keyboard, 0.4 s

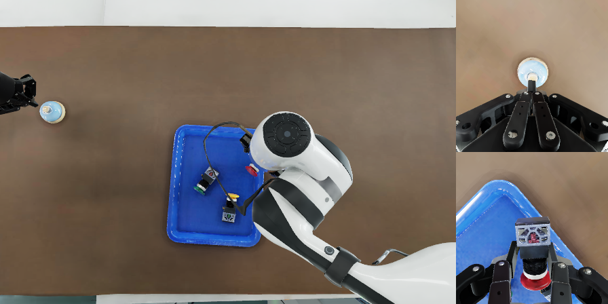R 92 763 66, 0 100 0, 73 0 -69, 37. L -514 771 219, 0 100 -1, 72 1 69, 1. Camera 866, 1 99 11, 100 -1 0

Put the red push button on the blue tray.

R> a37 f29 s4 x37 L> x1
